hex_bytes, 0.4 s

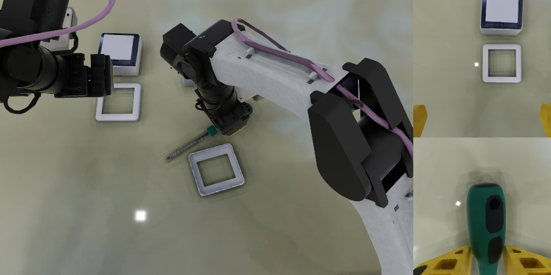R 41 703 375, 18 98 11, 54 0 -84, 26. L -221 553 367, -2 88 47, 100 0 3, 94. Camera 730, 0 90 43, 100 0 0

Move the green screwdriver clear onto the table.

A228FD7B77D979E806E98800800800800800800000
